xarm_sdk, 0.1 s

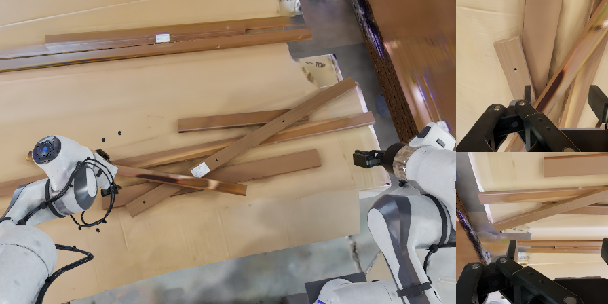R 354 -400 407, 50 -2 -87, 2 100 -1, 88. L 476 303 188, 7 -16 -99, 99 15 5, 63. Camera 97 19 1260, 35 -6 -93, -18 -98 0
right.set_servo_cartesian([354.4, -400.3, 407.0, -179.4, 30.1, 178.9])
right.set_gripper_position(849)
left.set_servo_cartesian([475.5, 303.2, 187.7, 177.2, 9.5, 97.9])
left.set_gripper_position(603)

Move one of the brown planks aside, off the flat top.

left.set_servo_cartesian([506.8, 292.2, 154.5, 179.6, 6.1, 85.2])
left.set_gripper_position(577)
